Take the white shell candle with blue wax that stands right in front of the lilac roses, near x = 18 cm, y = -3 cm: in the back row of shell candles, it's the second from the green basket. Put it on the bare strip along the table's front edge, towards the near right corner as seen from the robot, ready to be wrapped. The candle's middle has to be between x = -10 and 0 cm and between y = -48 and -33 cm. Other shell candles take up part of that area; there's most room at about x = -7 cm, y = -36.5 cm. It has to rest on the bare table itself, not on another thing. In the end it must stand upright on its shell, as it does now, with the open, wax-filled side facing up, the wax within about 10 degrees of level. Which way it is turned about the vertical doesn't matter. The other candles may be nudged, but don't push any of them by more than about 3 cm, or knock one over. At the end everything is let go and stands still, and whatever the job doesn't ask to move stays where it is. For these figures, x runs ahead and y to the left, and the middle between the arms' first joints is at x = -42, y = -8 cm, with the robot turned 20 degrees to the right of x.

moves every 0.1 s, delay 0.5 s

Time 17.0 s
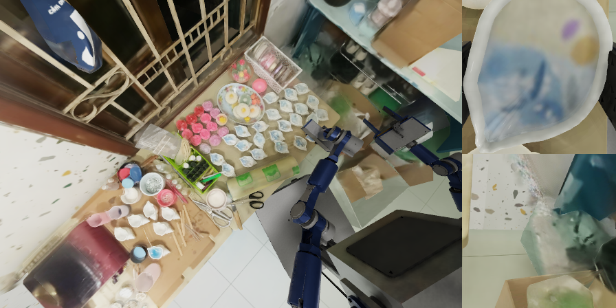C581 R662699329459539582581473553086e738678209 L600722307521596519571499430055e555641227

hold
hold
hold
L500501500500500500514
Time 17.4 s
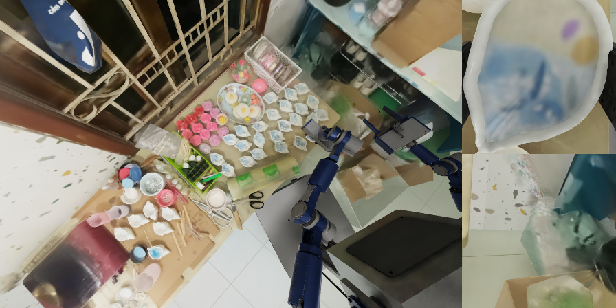C581 R662699329459539582581473553086e738678209 L600722308521596520571499430055e555640227

L500500500500500500514
L500500500500500500506
hold
hold
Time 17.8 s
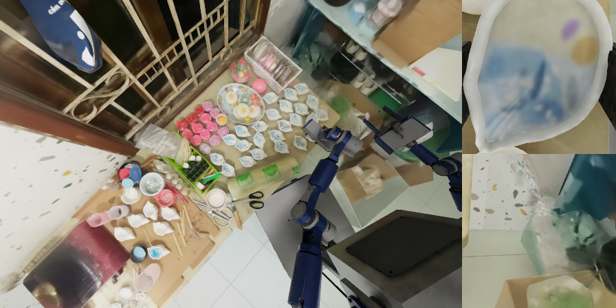C581 R662699329459539582581473553086e738678209 L600722308521596520571499430055e555641226

hold
L500494500
L500488500
L500486500
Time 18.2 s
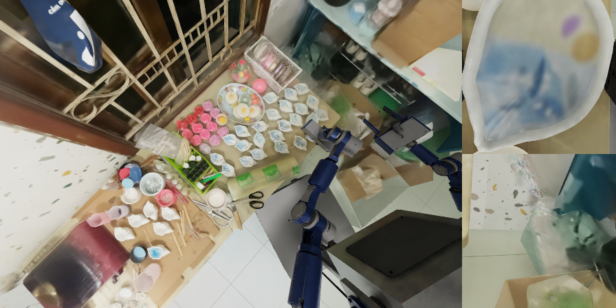C581 R662699329459539582581473553086e738678209 L600722307521596520571499430068e555641226

L499486500
L499486500
L500488500
L500488500
L500487500
L500486501
